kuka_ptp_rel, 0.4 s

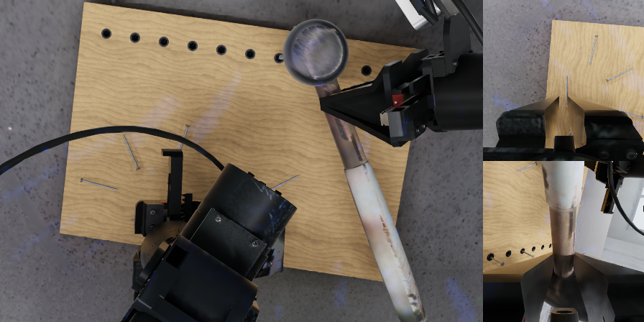R joints 7 129 85 -38 -60 -1, 395 -50 120, -7 87 -49, -15 48 87, 20. L joints -35 118 65 -47 -16 58, 271 120 51, 0 32 -95, 100 -7 -3, 9. Camera 428 4 708, -14 5 -99, -2 -100 -5

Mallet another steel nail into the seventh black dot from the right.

R: GRIP(0.0)
L: PTP_REL {A1 1.14, A2 0.22, A3 -1.65, A4 2.30, A5 -0.15, A6 1.22}
L: GRIP(8.7)
